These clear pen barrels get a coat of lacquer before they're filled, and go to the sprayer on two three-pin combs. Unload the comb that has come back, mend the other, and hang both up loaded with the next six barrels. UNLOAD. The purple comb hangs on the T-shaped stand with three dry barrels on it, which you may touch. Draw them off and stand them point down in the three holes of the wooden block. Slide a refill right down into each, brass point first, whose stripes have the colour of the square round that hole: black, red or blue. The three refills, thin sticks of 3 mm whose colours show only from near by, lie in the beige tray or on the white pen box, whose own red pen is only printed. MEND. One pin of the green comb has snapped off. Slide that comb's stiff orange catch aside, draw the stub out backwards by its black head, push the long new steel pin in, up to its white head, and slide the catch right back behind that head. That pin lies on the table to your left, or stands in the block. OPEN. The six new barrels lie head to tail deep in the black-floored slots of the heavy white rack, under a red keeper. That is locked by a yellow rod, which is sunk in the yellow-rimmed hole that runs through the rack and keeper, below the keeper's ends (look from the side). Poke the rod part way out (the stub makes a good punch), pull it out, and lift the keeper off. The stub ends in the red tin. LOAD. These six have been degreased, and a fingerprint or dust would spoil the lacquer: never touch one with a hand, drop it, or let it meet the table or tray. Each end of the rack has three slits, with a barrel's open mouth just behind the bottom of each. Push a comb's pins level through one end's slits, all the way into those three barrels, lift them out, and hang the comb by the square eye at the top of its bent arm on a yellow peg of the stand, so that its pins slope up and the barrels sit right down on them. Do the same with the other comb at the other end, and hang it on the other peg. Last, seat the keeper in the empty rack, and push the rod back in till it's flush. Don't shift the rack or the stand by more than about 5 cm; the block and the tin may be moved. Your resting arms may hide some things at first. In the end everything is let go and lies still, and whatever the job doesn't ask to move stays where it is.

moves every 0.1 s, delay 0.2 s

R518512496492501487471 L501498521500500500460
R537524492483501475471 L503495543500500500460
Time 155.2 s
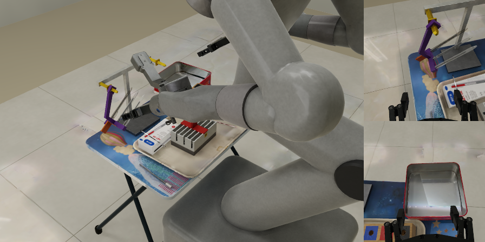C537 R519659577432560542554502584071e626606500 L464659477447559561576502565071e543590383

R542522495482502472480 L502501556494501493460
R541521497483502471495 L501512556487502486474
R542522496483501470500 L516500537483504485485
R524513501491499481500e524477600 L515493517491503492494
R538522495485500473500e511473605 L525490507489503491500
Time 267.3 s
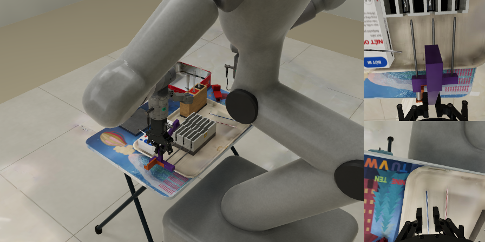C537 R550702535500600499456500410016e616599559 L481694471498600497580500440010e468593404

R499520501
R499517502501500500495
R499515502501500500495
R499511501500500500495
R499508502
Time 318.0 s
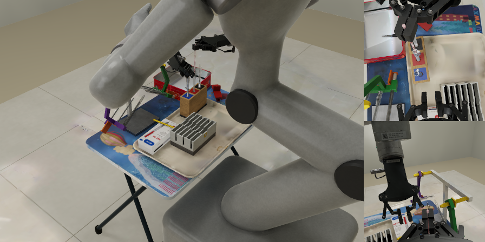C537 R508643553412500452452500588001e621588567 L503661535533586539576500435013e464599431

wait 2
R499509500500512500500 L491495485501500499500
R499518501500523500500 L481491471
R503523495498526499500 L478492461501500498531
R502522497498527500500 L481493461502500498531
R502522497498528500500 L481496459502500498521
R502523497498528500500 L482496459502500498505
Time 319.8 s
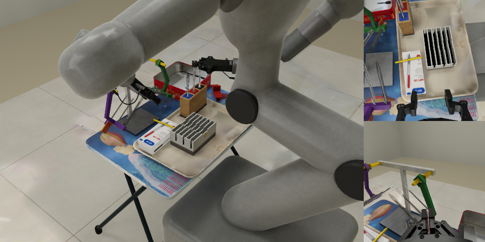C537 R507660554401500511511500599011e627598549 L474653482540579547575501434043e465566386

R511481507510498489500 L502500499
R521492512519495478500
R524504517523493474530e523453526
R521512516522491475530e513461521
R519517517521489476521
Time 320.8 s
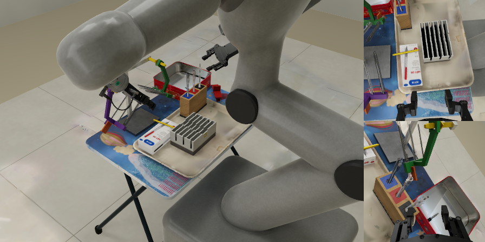C537 R522668566422562500462452579044e634574566 L473653480540579546575500434043e466562384

R510521520515479478500
R509521520514478478500
R507521519511476479500
R505521519509476480500
R505522519507475480500
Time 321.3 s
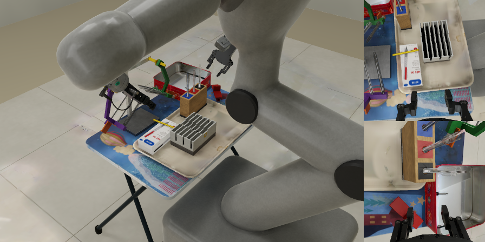C537 R530681573456590493417463541044e625577571 L473653480540579546575500434043e466562384

R505523517504474480500
R504524518502474480500
R503525518501475479500
R499514511500486488500
R494503504500497498500
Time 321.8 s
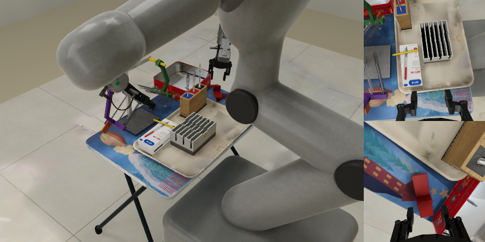C537 R536694581499599488400498494044e609587574 L473653480540579546575500434043e466562384

hold
hold
hold
R501515498499500500500
R502529496497500499500
R503528494497500499500
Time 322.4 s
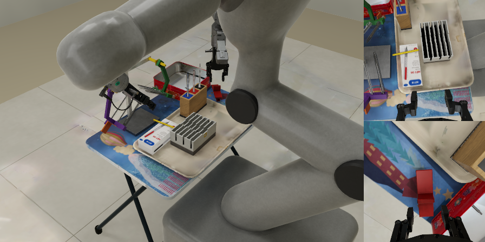C537 R534696583500599488400499491044e601590574 L473653480540579546575500434043e466562384

R501520496
R501511498500500500460
R501505498500499499460
R501501499500499499468
R501501499500500500471
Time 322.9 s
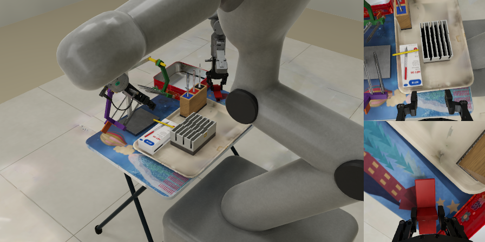C537 R534705581501599486400500491030e597594572 L473653480540579546575500434043e466562384

R501501499500500500471
R501501499500500500471
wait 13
R501491499
R501481499
R511466486499486502490
R520456473498473504490
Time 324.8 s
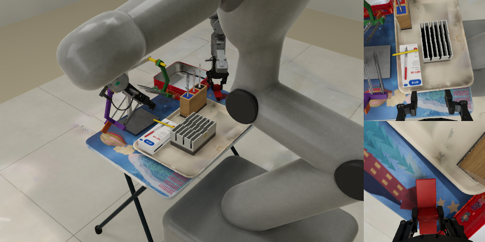C537 R535702580502599485400501491030e600591573 L473653480540579546575500434043e466562384

R523459458498468505490
R516464449497468505490
R502474440496467505490
R490482440498467505490
R477491438498474505490
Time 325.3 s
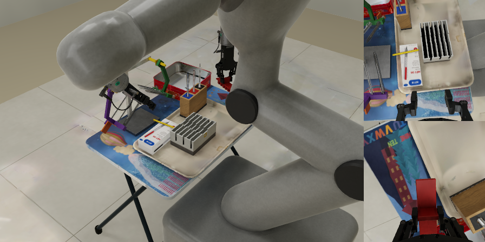C537 R542683560502598483419492442030e609584576 L473653480540579546575500434043e466562384

R468495439497481504490
R464500441498490502490
R462503443499496502490e456525490
R462505443e452522487
R463506447
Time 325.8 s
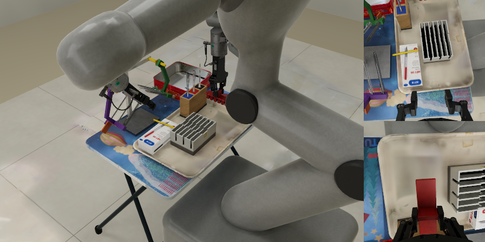C537 R528682530502598480439486422030e596594571 L473653480540579546575500434043e466562384

R461510448
R460514450
R476509470e465506486
R492502489e483496500
R498500505
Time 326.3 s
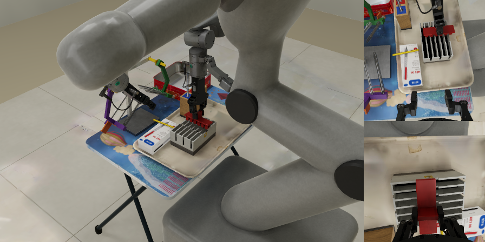C537 R511687505502598479440485422030e577603562 L473653480540579546575500434043e466562384

R499500503
hold
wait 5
R498502501
R497505503
R496506503
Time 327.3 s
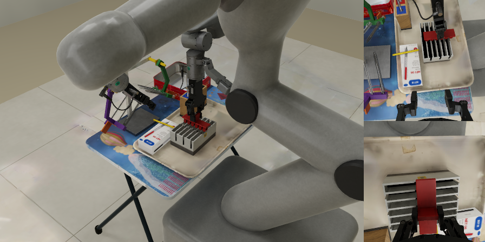C537 R510688507502598480440486422030e573602563 L473653480540579546575500434043e466562384

R495505502e487491506
R495505501e485489508
R494504504
R497507502
R499508497
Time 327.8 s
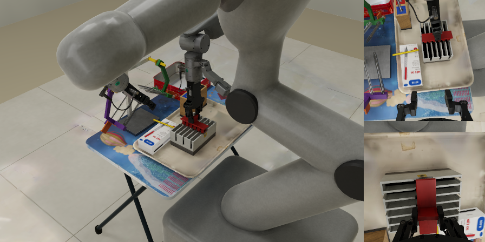C537 R508690508502598480440485422030e570600564 L473653480540579546575500434043e466562384

R499508497e492497500
R500508498e491495502
R502504502
R503501504
R502501502503501497490
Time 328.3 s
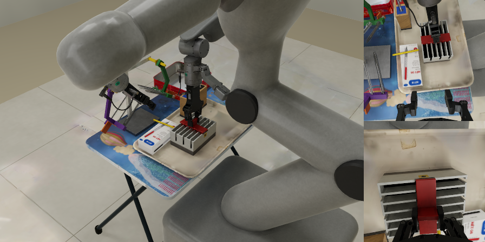C537 R509694508502598480440486421030e566599564 L473653480540579546575500434043e466562384

R501502502507500495490
R499504500509500494490e474496491
R499505499509500494490e471493491
R499503499505499496490
R499502499
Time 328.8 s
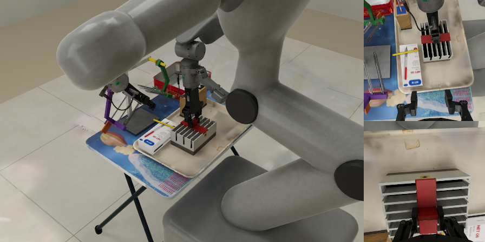C537 R509695508510599490438498421030e561598562 L473653480540579546575500434043e466562384

hold
Re495496501
Re495496501
hold
hold
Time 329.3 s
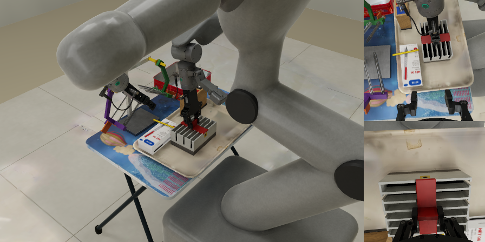C537 R509695508511599491439500421030e557596562 L473653480540579546575500434043e466562384

hold
R500501500501500501514
R500501500501500501514
R500501500500500500512
hold
hold
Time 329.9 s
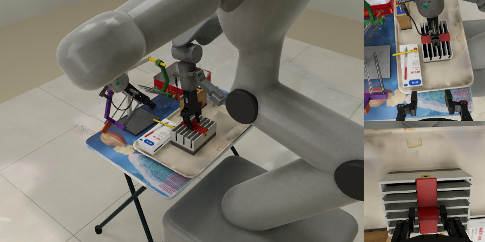C537 R509695508511599491439500421042e557596562 L473653480540579546575500434043e466562384

hold
hold
R499482499
R499464499
R480470510507498510500
R464485520513495519500e485478510
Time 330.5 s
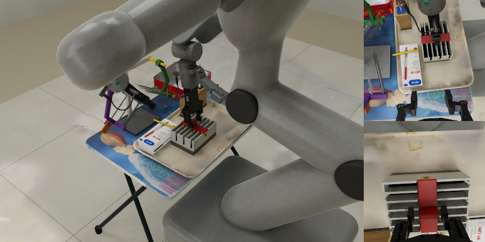C537 R509689508512599491439500421042e556594563 L473653480540579546575500434043e466562384

R461497519512495518494e479479504
R457502520512495516494
R455508518510496513486
R456511515509497511489
R465519513507498508488
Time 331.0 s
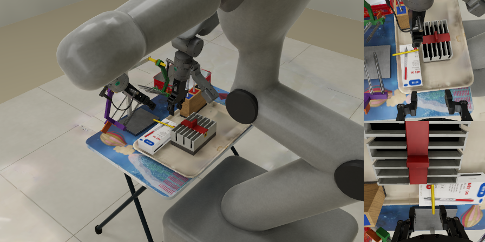C537 R488687518482598511444499417034e550588564 L473653480540579546575500434043e466562384

R476526510504499505493
R492519505
R500507500
R501501498
R501501499
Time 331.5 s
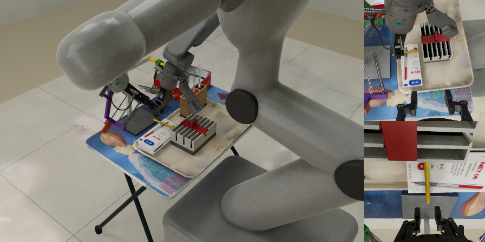C537 R477694522474595517445500416022e545591558 L473653480540579546575500434043e466562384

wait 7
R496510501
R493519502
R495519503
R497515502
R497512502
R498511502
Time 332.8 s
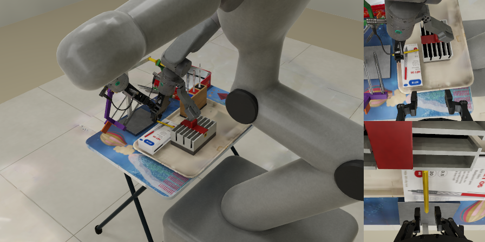C537 R475701523474595517446500416022e544593554 L473653480540579546575500434043e466562384

R499506501500500499489e504507495
R500502500500500499489e505506498
R501500499499501500492
R501500502
hold
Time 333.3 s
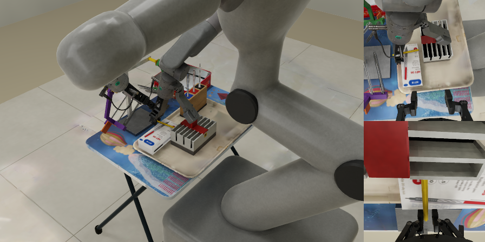C537 R474704523474595517446500416011e545595552 L473653480540579546575500434043e466562384

hold
hold
R499499501500500500489
R499500500500500500489
R500500500500500500494
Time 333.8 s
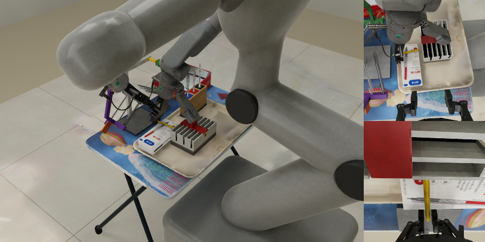C537 R475704523474595517446500416007e545595552 L473653480540579546575500434043e466562384

R499500500500500500494
R499500500500500500494
hold
R500499500
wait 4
R500495502
R501491503
R505494509500503500494
R508499515500505500494
R511501518500506500494
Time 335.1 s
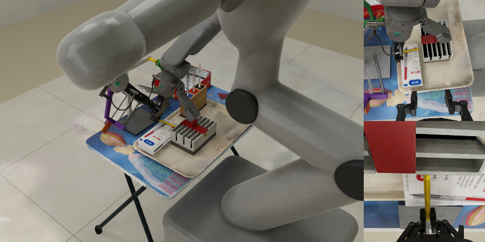C537 R476702524474595517445500417007e546595554 L473653480540579546575500434043e466562384

R511502517500506500494
R507501509500504500494e510504505
R503501502e507504501
R501501497
hold
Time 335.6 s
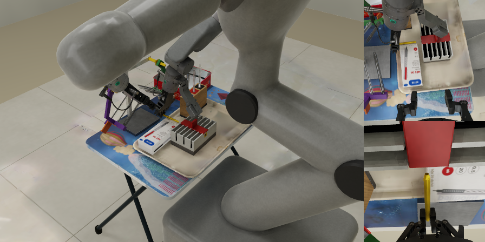C537 R479702531476595519439500421007e550595558 L473653480540579546575500434043e466562384

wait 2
R503500499
R505500497
R507500496
R508500495
R509501495
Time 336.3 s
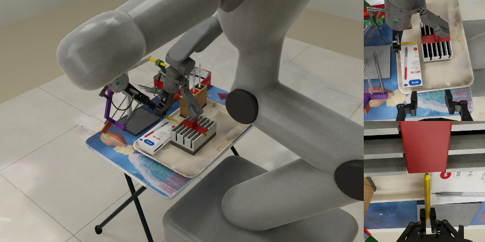C537 R480702530476595519439500421007e551596558 L473653480540579546575500434043e466562384

R510501493
R511501492
R512501492
R509501493
R504501496
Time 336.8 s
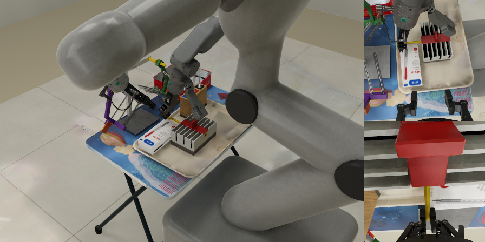C537 R484702527476595519438500421007e553596558 L473653480540579546575500434043e466562384

hold
hold
R504501498
R507501496
R511501492
R512501491
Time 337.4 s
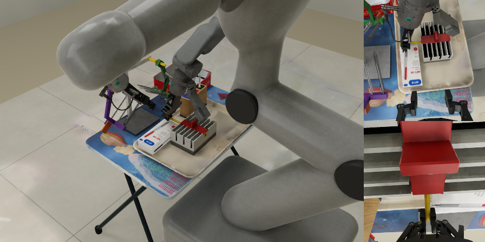C537 R486702525476595519439500421007e554597559 L473653480540579546575500434043e466562384

R513501490
R513500490
R514500490
R514501490
R509501493
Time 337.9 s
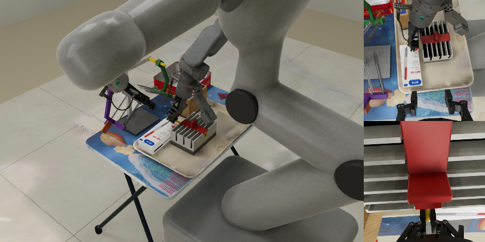C537 R492702521476595519438500421007e556598559 L473653480540579546575500434043e466562384

R504501497
hold
hold
R501500500500499500514
R501500500500500500509
R500500500500500500507
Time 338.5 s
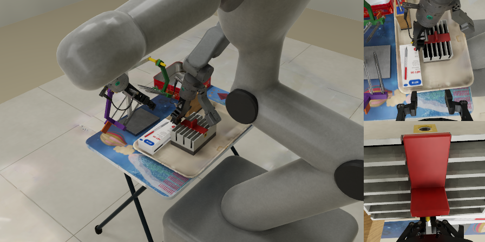C537 R494702520476595519439500421008e556598559 L473653480540579546575500434043e466562384

hold
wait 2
R493500505493500491500
R487500510486500483500
R476496518485501482500
R477497519486501481500
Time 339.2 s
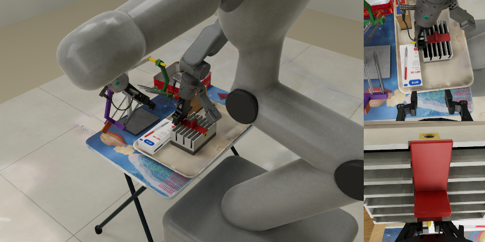C537 R494703520489599508440500420015e554597558 L473653480540579546575500434043e466562384

R482497511492502490500
R488497506
R498501498500500500485
R498502495499500500485
R505502489499500500492
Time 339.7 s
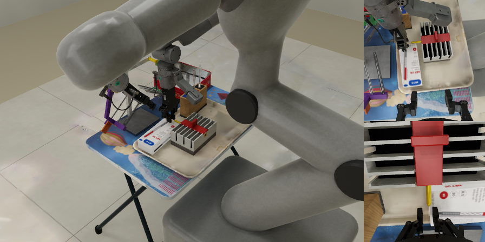C537 R488703525506600496439500421008e547594556 L473653480540579546575500434043e466562384

R514501487
R519501485
R520501486
R514500489
R509500494
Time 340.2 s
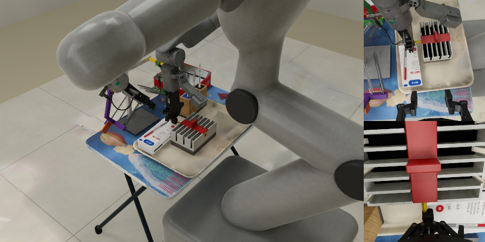C537 R494703518505600495439500421000e549595556 L473653480540579546575500434043e466562384

R505500497
R506501497
R504501498
R502501499
hold
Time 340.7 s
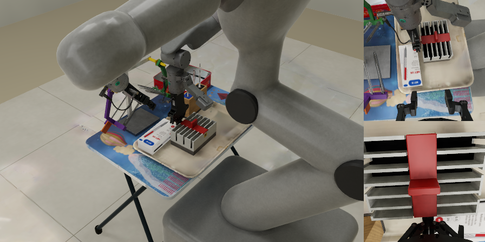C537 R497703516506600495439499421000e551596557 L473653480540579546575500434044e466562384

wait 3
R496497504
R491494508
R490479507505500506521
R491466504509501512521
R498461499509499514531
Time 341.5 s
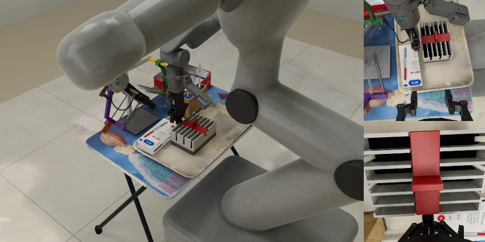C537 R495700519503600499438501421003e551595559 L473653480540579546575500434044e466562384

R502462500510499514518
R505462498510499514519e501482517
R506462496510499514512e495480514
R503476500507499509507
R502492499502499503500
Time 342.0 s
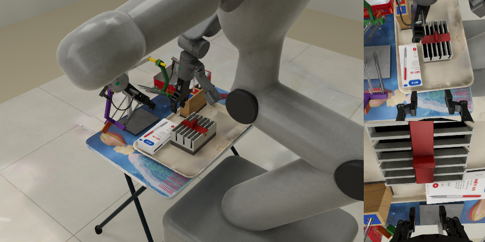C537 R495681518478596518438500421042e555590567 L473653480540579546575500434044e466562384

hold
hold
R498499501
R499499501
hold
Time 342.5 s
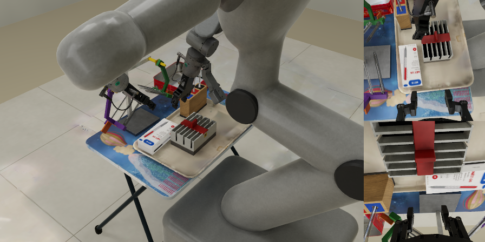C537 R496679518475595519439500421043e554588568 L473653480540579546575500434044e466562384

hold
hold
hold
hold
hold
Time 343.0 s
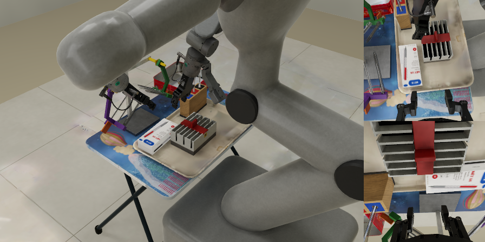C537 R496679518475595519439500421043e554587568 L473653480540579546575500434044e466562384

hold
hold
hold
hold
hold
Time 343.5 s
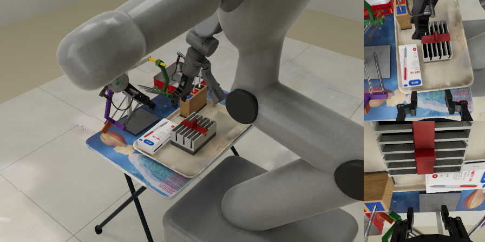C537 R496679518475595519439500421043e554587568 L473653480540579546575500434044e466562384

done
